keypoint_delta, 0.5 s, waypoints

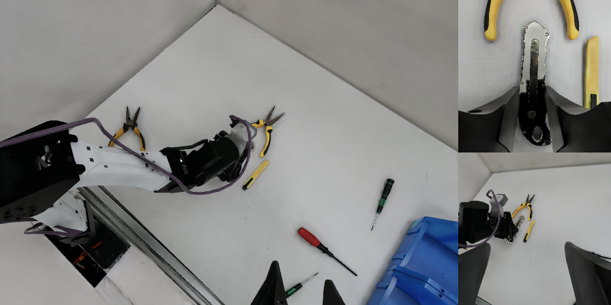R 104 462 -12, 26 9 96, 90 33 -28, 89. L 4 740 276, 50 66 56, 76 -3 -65, 32. Camera 759, -1 93 37, 100 1 0

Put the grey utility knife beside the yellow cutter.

R500500500500500500500500500 L499503503517502492464498527
